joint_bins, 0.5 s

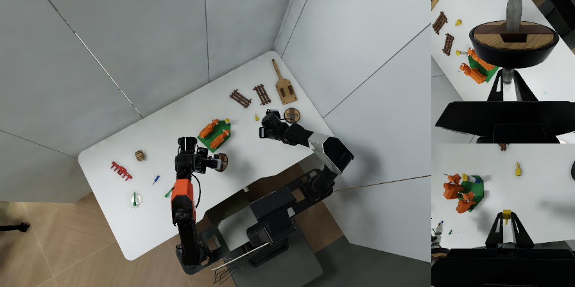R joints 20 99 -57 18 -4 44, 333 -212 143, 41 12 -91, -36 -89 -28, 14. L joints -27 121 -97 51 -30 99, 328 72 159, -10 -54 -83, -79 55 -26, 20. Camera 119 148 1462, 20 -10 -98, -46 -89 0

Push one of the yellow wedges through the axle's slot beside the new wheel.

163 120 132 108 123 157 0 128 128 128 128 128 128 0
